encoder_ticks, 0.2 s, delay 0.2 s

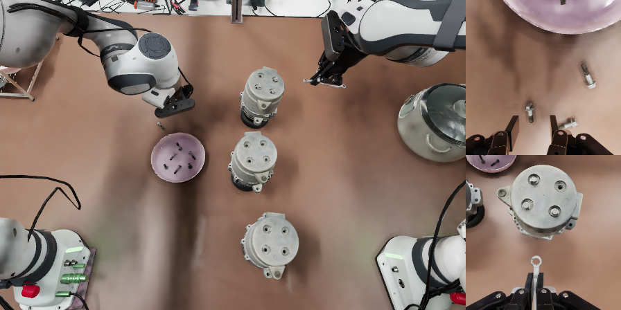R joints 31 1 -6 -129 29 138 -87, 486 -225 224, 3 37 -93, 100 1 3, 7. L joints 5 32 -39 -121 53 144 88, 510 224 44, 19 8 -98, -35 94 1, 41. Camera -2 20 838, 37 -1 -93, 2 -100 2
2403,2057,1984,577,2379,3618,1056,7,2106,2408,1606,669,2649,3682,3044,41

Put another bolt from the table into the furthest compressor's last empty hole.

2403,2057,1984,577,2379,3618,1056,0,2086,2433,1618,686,2669,3677,3006,27
